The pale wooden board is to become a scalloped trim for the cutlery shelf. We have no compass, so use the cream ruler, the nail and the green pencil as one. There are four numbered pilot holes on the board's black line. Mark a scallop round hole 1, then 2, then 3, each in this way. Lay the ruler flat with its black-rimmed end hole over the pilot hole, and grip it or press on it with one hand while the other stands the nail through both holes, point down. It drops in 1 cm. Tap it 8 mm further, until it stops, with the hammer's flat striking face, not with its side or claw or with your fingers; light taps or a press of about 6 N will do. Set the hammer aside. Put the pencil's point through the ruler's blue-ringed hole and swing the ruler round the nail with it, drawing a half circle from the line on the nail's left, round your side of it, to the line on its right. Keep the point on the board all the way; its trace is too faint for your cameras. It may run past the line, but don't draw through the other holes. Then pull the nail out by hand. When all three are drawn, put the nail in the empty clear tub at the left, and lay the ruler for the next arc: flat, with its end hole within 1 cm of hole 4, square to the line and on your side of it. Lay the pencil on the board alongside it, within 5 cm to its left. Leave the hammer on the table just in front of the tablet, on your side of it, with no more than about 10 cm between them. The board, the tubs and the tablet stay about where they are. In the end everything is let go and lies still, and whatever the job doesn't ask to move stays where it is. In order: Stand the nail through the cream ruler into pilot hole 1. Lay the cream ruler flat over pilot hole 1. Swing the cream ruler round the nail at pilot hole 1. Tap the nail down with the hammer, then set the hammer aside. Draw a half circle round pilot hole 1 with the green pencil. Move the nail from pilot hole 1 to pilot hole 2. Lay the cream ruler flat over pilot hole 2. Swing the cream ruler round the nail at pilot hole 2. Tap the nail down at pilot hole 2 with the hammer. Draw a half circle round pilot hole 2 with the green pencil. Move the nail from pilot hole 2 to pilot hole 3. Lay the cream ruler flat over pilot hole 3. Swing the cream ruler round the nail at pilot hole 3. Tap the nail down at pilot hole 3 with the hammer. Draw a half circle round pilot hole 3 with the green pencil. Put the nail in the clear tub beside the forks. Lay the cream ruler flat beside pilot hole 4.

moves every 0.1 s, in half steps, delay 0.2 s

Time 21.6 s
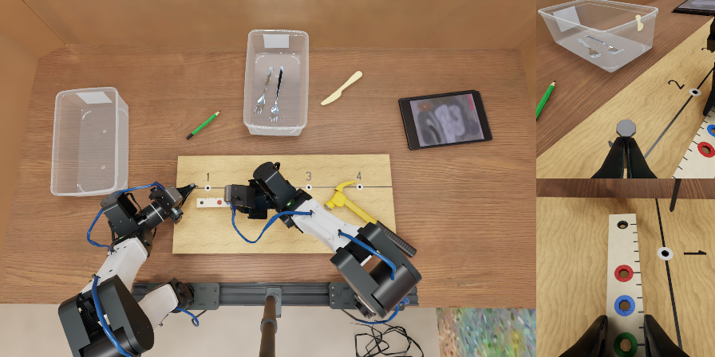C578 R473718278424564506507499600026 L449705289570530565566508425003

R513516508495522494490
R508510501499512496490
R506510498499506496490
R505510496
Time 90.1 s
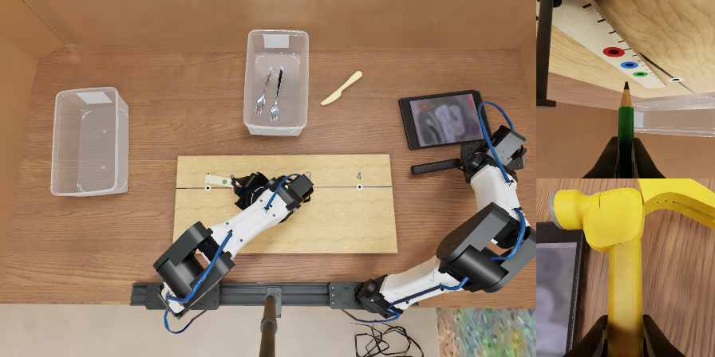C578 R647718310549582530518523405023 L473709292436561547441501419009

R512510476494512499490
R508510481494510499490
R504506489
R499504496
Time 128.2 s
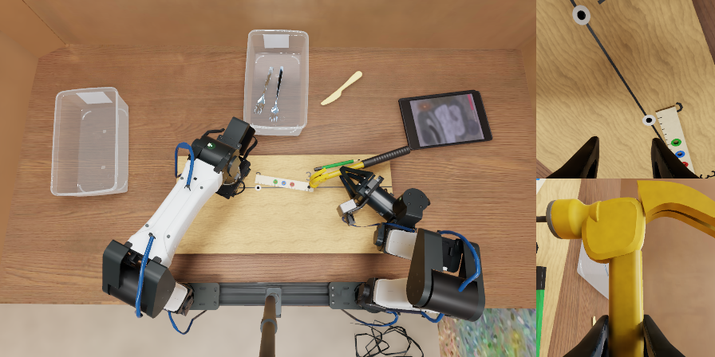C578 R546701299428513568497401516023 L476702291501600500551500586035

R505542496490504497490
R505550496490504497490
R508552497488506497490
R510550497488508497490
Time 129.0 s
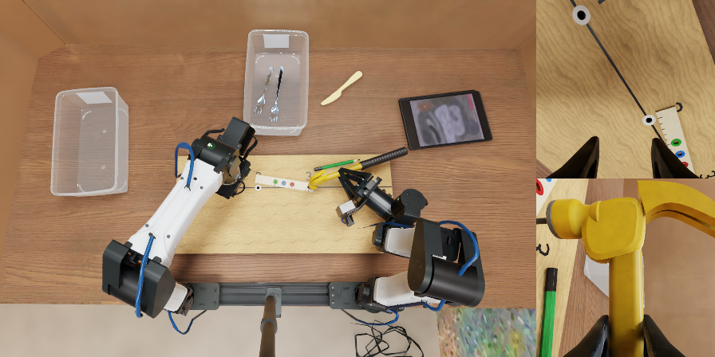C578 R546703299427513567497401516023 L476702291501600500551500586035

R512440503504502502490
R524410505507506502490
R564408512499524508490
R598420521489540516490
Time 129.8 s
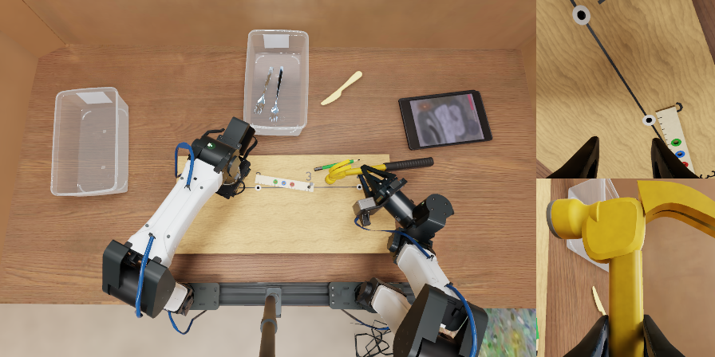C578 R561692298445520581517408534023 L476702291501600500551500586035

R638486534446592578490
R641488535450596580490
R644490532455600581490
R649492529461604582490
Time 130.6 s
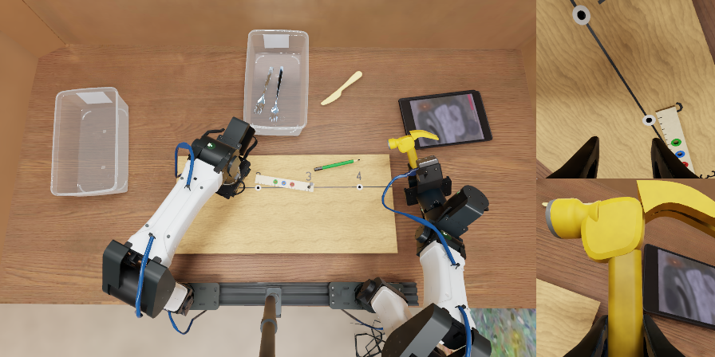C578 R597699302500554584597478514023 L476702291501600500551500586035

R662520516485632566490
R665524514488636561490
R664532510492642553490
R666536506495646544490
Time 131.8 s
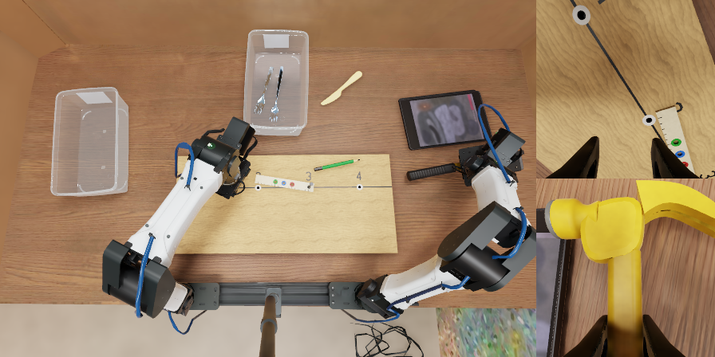C578 R647720308546585527518520404023 L476702291501600500551500586035

R530492493499516496490
R530492493499516496490
R525492494499512496490
R517496492499508496490
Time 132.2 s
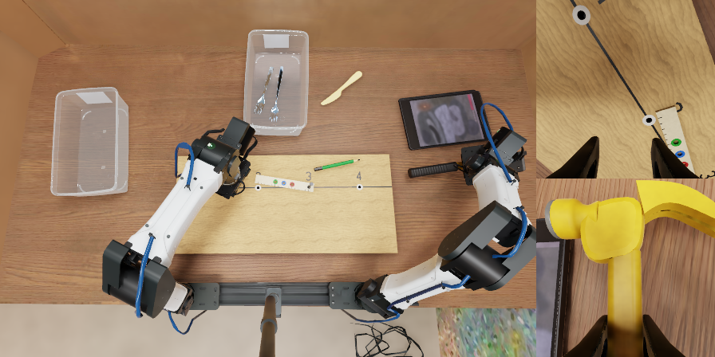C578 R648720308548584525514520403023 L476702291501600500551500586035

R508500494
hold
hold
hold
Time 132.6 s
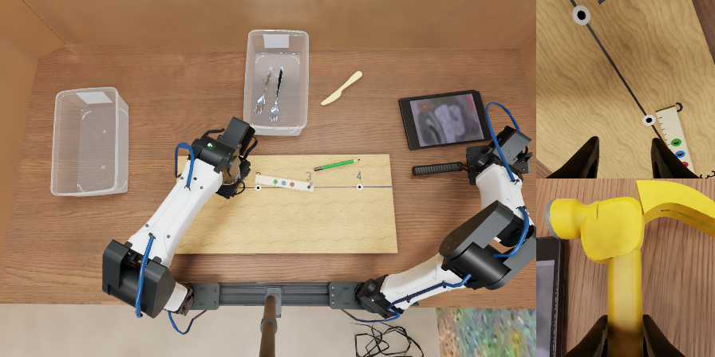C578 R651719307551583523511520403023 L476702291501600500551500586035

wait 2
R498508501500500503490
R498518501
R498534501498500504490
R497546500496500505490
R494550502496500505490
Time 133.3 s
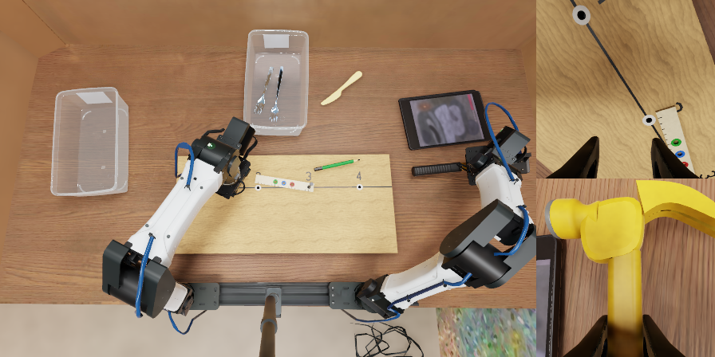C578 R651721307550584522511519402023 L476702291501600500551500586035

R492550503496500505490
R492538503
R492528503498500504490
R491524502
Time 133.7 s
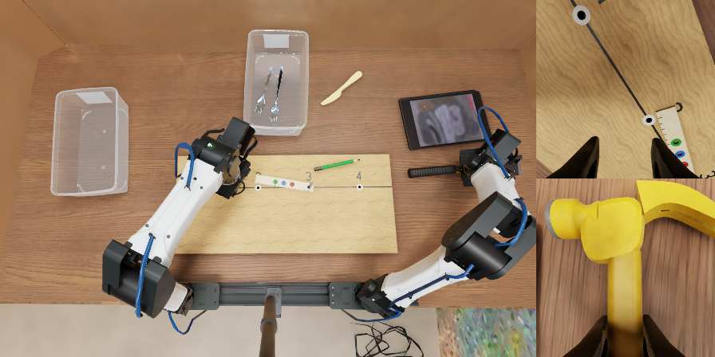C578 R651728307548585520510517402023 L476702291501600500551500586035

R493522500
R492520499497500502528
R492520499497500502528
R490520497497500502522
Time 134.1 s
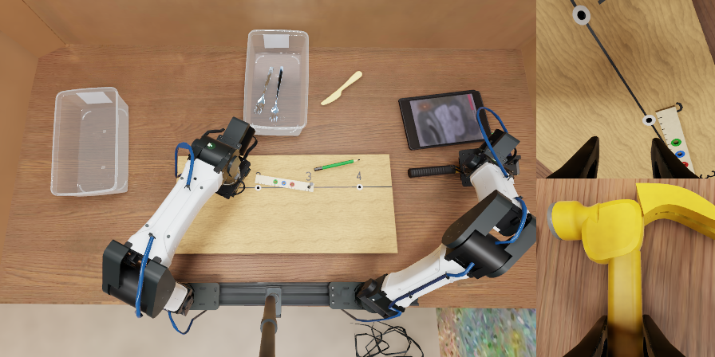C578 R651729307548585520510517402025 L476702291501600500551500586035

R483530490495498506500
R480534487493498508500
R482534486493498508500
R482524486493498508500
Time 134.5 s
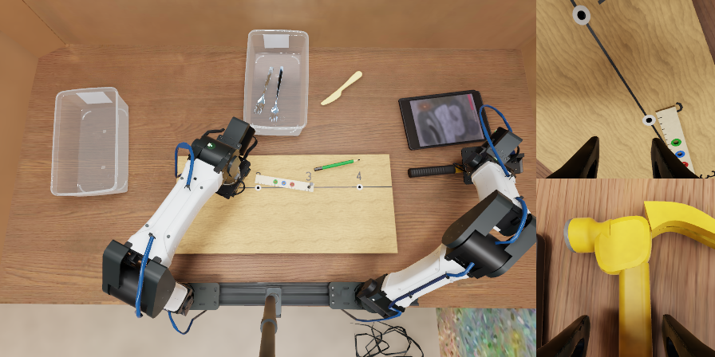C578 R652727309550584521509519402049 L476702291501600500551500586035

R483510488495498506500
R476470491495498504500
R468436491
R430422497498496497485
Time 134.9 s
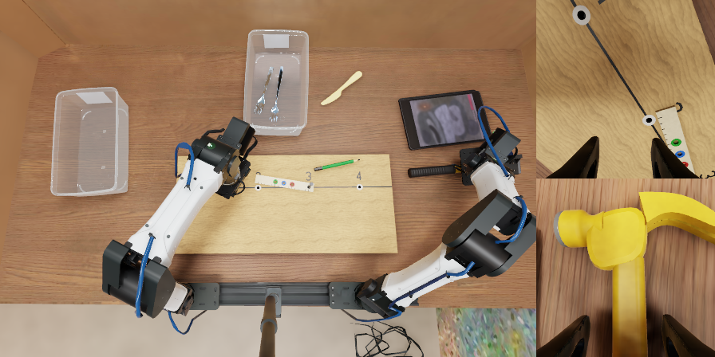C578 R651729307549585519509516402049 L476702291501600500551500586035

R404410512506496488485
R360428510505496484493
R337454499500498483500
R331474491497500482500
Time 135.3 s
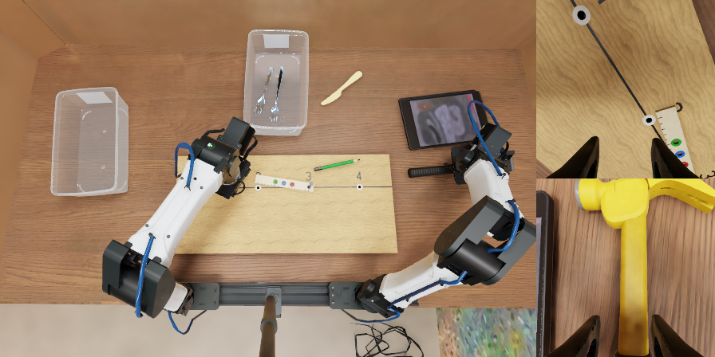C578 R636720308548585519514514402035 L476702291501600500551500586035

R335476486498504481500
R341472484502506479500
R345466486506508478500
R347466489509510478500
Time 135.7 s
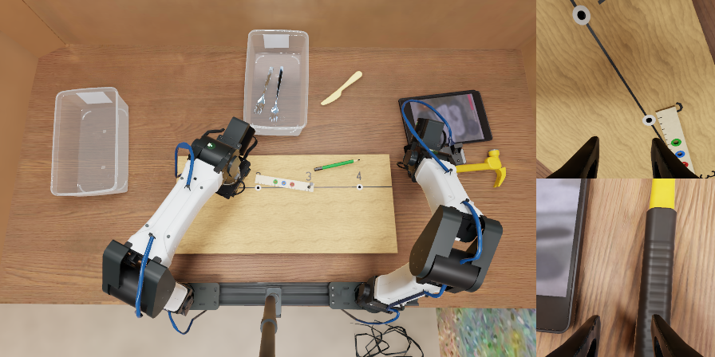C578 R608720308552584517521507402035 L476702291501600500551500586035

R347466492510510477500
R348464504514510479500
R346470518517510480500
R369478515518510484500
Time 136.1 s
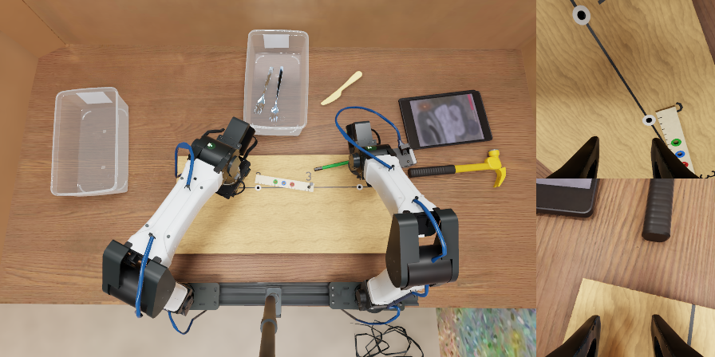C578 R575717305561578515526498404035 L476702291501600500551500586035

R391484514519510488500
R438484511517510492500
R471486512516510495500
R493486508512508496500
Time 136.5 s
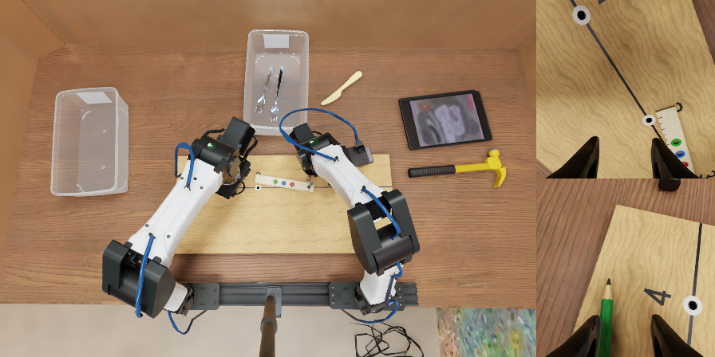C578 R554716306566573516526498403035 L476702291501600500551500586035

R502488506508504497500
R502490506
R501490504
R501490504
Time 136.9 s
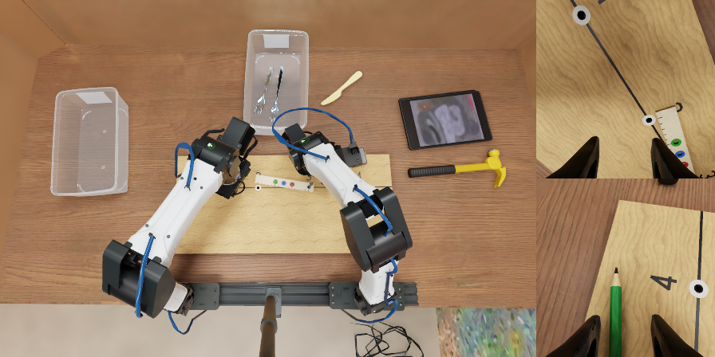C578 R553716307567572517522502403035 L476702291501600500551500586035

R499490506
R500492503
R498496501
hold
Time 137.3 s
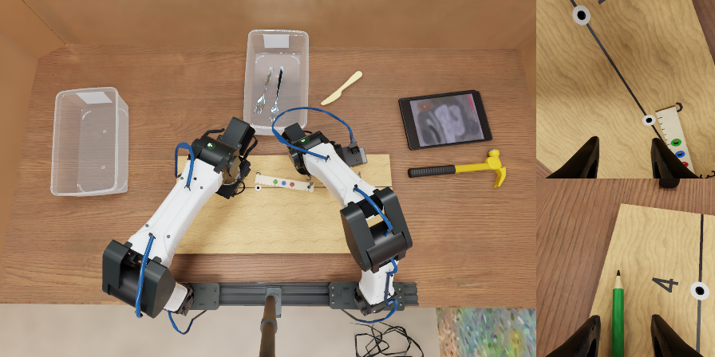C578 R553715307568571518522503403035 L476702291501600500551500586035

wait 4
R502508503
R505518506497500500500
R506538511496500498500
R505556514493500498500
R508560507492500496500
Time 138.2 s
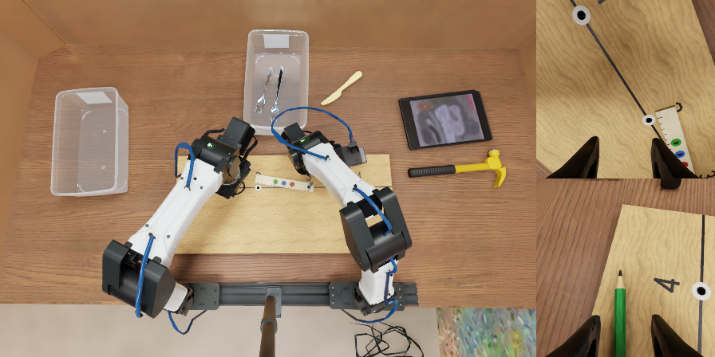C578 R553716308568571518523502403035 L476702291501600500551500586035

R508554501492500496500
R510540497492500496500
R511534494489500496500
R511528494490500497465
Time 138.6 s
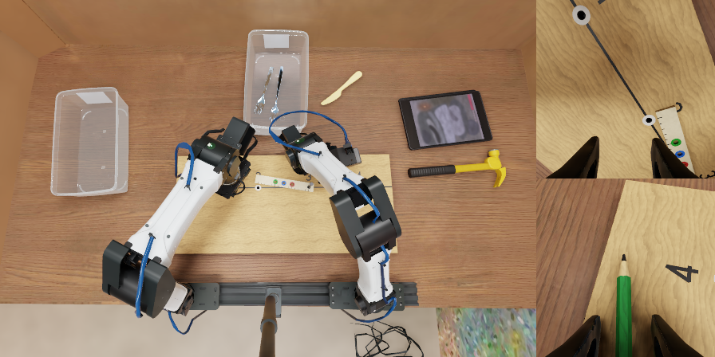C578 R553724309569570516523500403035 L476702291501600500551500586035

R510530493492500499465
R505524494492502503488
R505518494495502504491
R505512496496502505491
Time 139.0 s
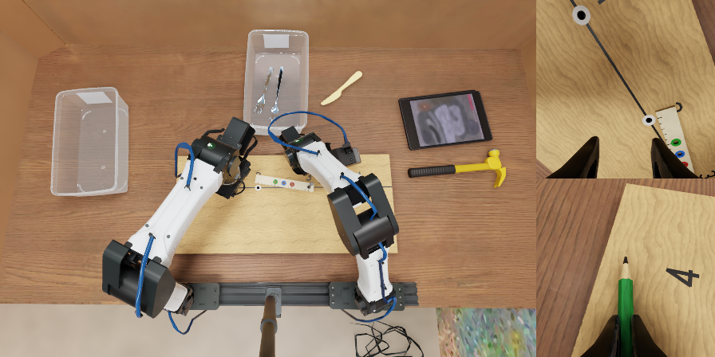C578 R553724309571568516523498403010 L476702291501600500551500586035

R503506498498502507491
R503492498498502507491
R502476499498502507491
R493442498495508524491
R484408495491512542491
R457386492489522576491
R433380487487528602491
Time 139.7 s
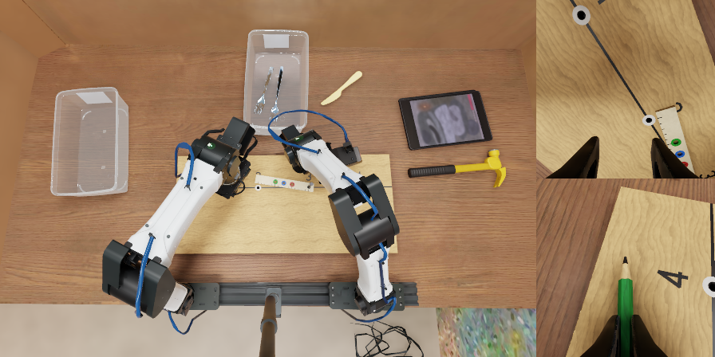C578 R553719307568572509520493402010 L476702291501600500551500586035

R404398475483526625491
R378418461480520637491
R355438449480508644491
R339446445485500651491
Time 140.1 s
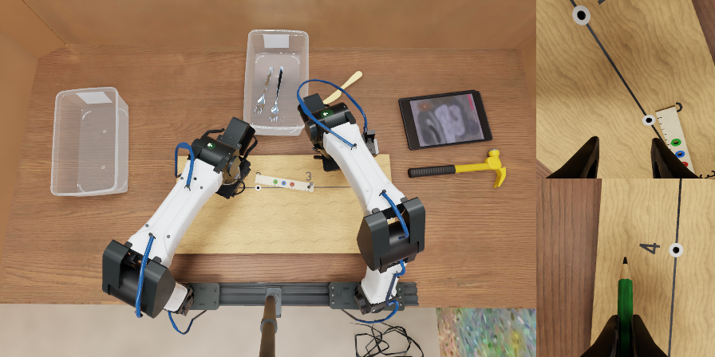C578 R545701306525597496506495400010 L476702291501600500551500586035

R339472441490494650491
R345494436491488649491
R375522439489486626491
R405532443491486604491
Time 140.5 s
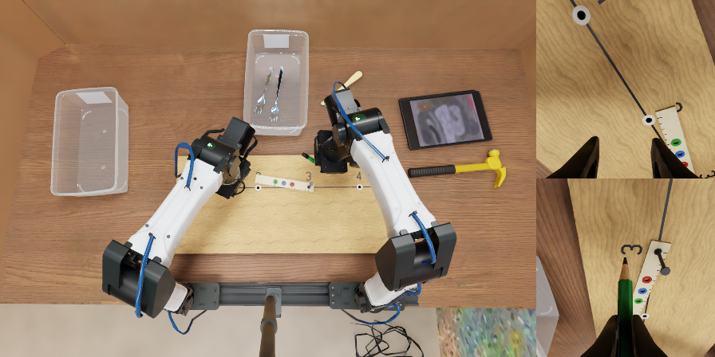C578 R524699301458591496507499400010 L476702291501600500551500586035

R442526459494490572491
R466524468493492548491
R480516477493494530491
R491514482493496520491
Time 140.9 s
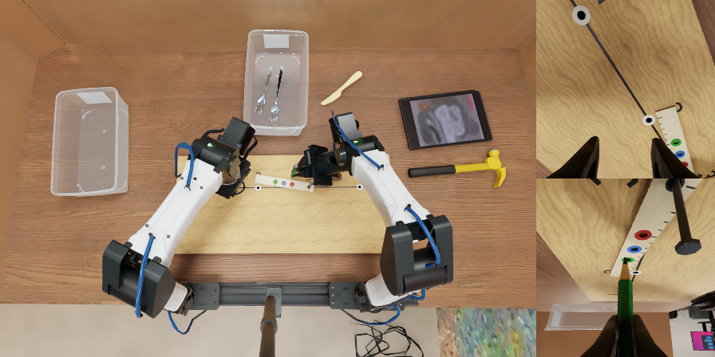C578 R514706297430571493511500401010 L476702291501600500551500586035

R495506484495496516491
R498502487498498514491
R498502487498498514491
R498502487497498512491
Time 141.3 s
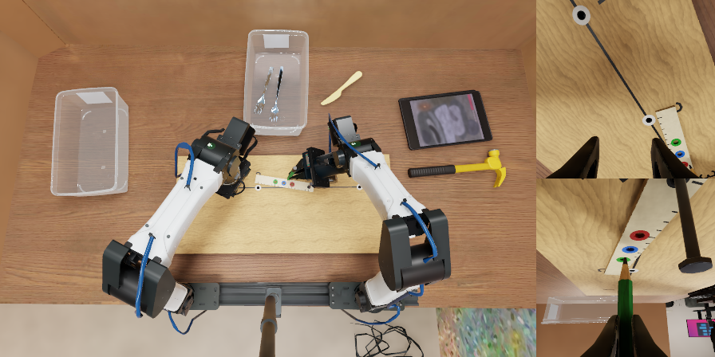C578 R512708296426567491512500401010 L476702291501600500551500586035

R498500487497498512491
R498500487497498512491
R497500490498498511491
R498498494499498508491
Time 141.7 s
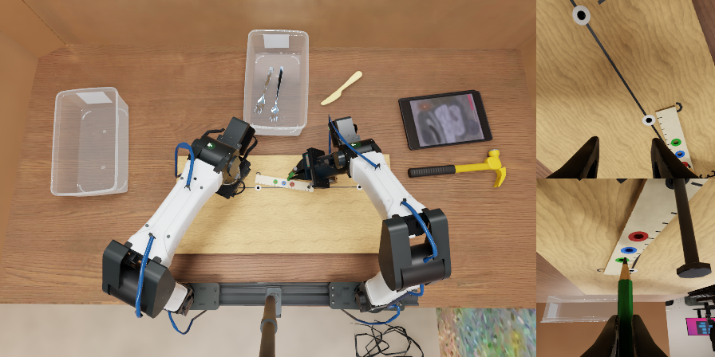C578 R513708295425565490512499401010 L476702291501600500551500586035

R498498497
hold
hold
hold
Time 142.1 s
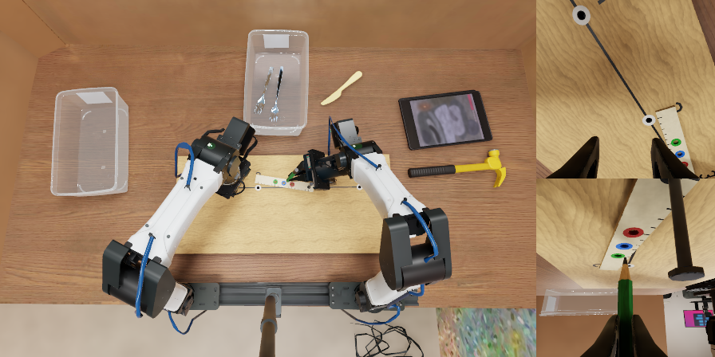C578 R512708294422562490513499401010 L476702291501600500551500586035

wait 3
R496508498500500493491
R490512497499500488491
R489516498499502486491
R487518500501502484491
R487518500498502484491
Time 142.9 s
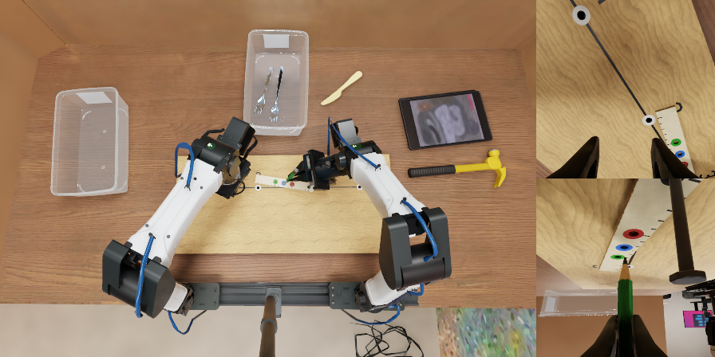C578 R511709294423563490513500401010 L476702291501600500551500586035

R489516498498504484491
R490514500499504486491
R494510502500504487491
R497508500497504490491
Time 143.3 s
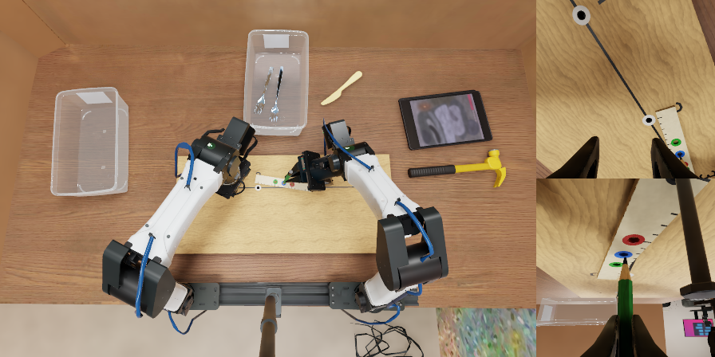C578 R509711294427567490514500401010 L476702291501600500551500586035

R498506501498502491491
R497504500500502493491
R497502500501502494491
hold
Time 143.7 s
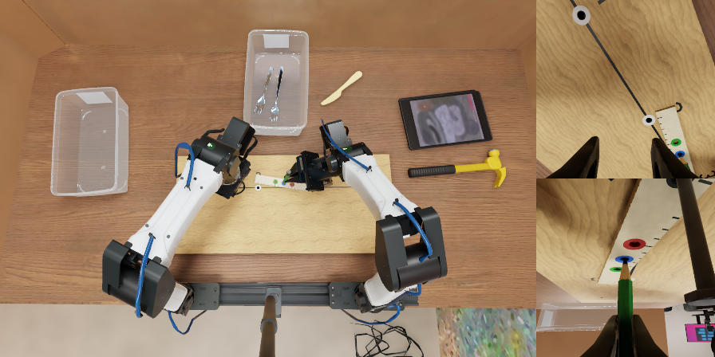C578 R510712294428569490513499401010 L476702291501600500551500586035

hold
hold
hold
hold
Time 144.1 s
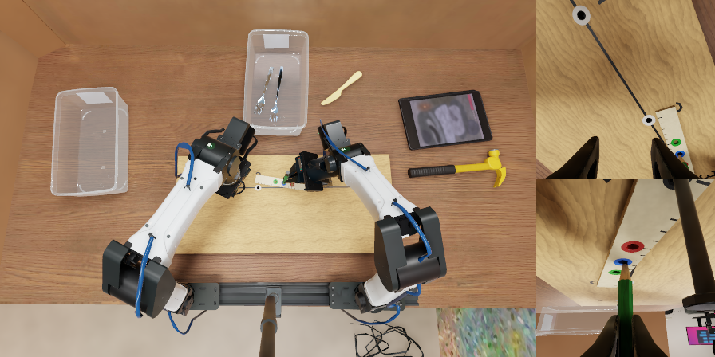C578 R509712294429570490512498401010 L476702291501600500551500586035

R508508501501500494491
R516518501498502491491
R514520485497494492491
R512524466494488492491
R514524455494480492491
R515524444493474490491
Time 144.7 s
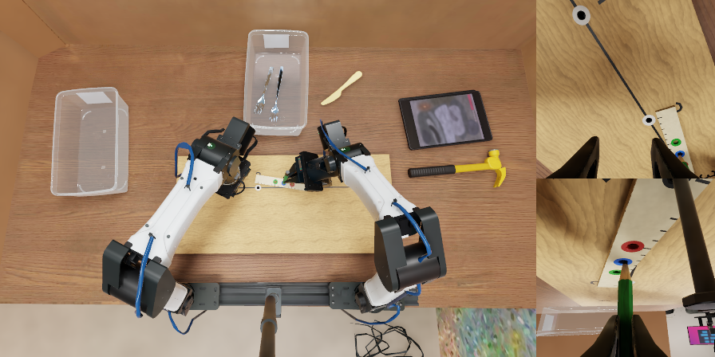C578 R509712294429570490513499401010 L476702291501600500551500586035

R518524444496472491491
R521524447498470491491
R529524451500470490491
R533524453503470490491
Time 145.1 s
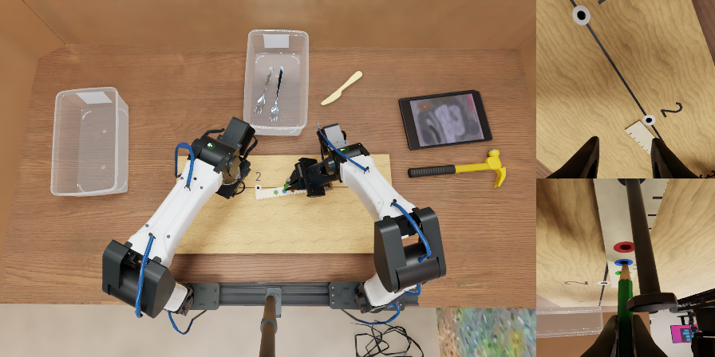C578 R510712287431570481523496403010 L476702291501600500551500586035

R536522458503470490491
R542522459503470490491
R546522465504472489491
R549522469507472490491
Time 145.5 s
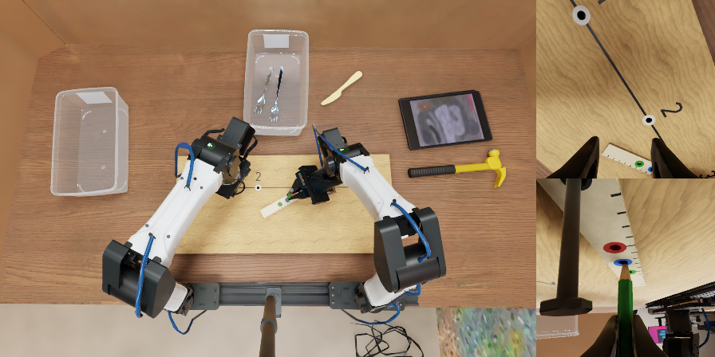C578 R512712281434570472535495407010 L476702291501600500551500586035

R554520472506474488491
R558520474506474488491
R562520479506476488491
R564520482506476488491
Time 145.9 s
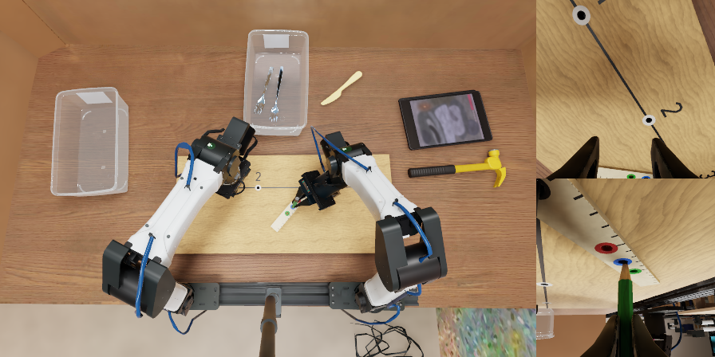C578 R516712276438570465546496411010 L476702291501600500551500586035

R565518487506478488491
R566518491509480488491
R565518497509484488491
R566516498507486490491
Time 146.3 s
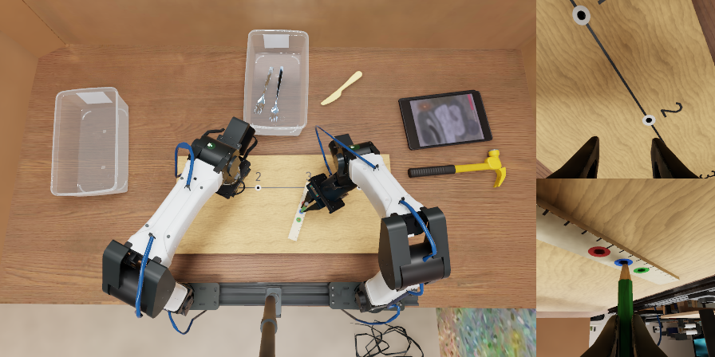C578 R523712273442572461553497416010 L476702291501600500551500586035

R568516501506490488491
R569516506507494490491
R566516511507500490491
R565514514507502490491
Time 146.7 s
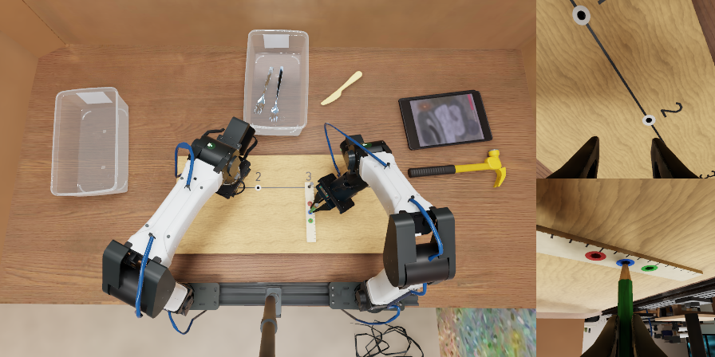C578 R530712273443572461554498416010 L476702291501600500551500586035

R564514519506508491491
R562514523506512491491
R559514529507516492491
R556512531505520494491
